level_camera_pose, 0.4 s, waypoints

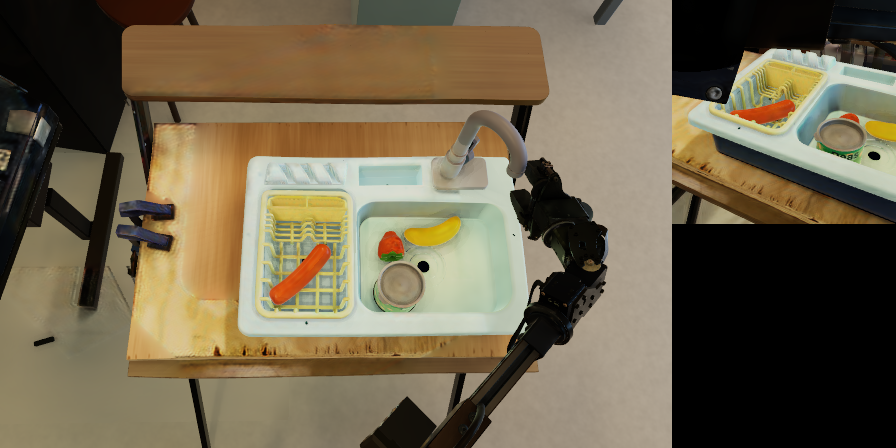R 261 610 280, -9 48 87, -3 -88 48, 41. Camera 766, 3 94 34, 100 -4 0
R565653320491548587497412548041

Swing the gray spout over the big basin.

R558651318489547587494412547042
